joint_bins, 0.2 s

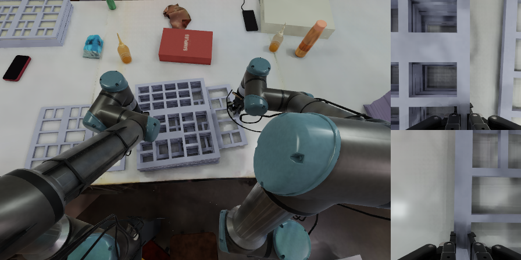R joints 79 -70 115 -133 -89 -18, 531 -246 25, -3 3 -100, -11 99 3, 18. L joints 68 -77 122 -134 -91 -27, 480 228 41, -2 0 -100, -8 100 0, 10. Camera 116 8 818, 38 -5 -92, -6 -100 3

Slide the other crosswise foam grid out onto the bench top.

110 131 123 130 127 110 0 128 128 128 128 128 128 0
